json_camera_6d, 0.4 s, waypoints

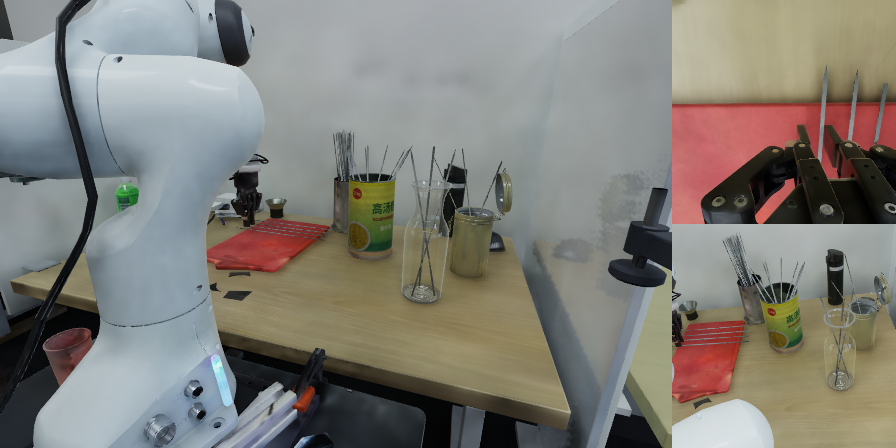R -281 -7 1129, -2 95 30, 37 -27 89, 20. Camera 386, 0 -95 -31
{"arm": {"position": [-0.281, -0.007, 1.129], "rotation": [-0.929, -0.126, 0.347, 0.369, -0.272, 0.889], "gripper": 0.020}}

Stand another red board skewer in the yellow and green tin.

{"arm": {"position": [-0.282, -0.002, 1.144], "rotation": [-0.926, -0.116, 0.360, 0.378, -0.286, 0.880], "gripper": 0.020}}
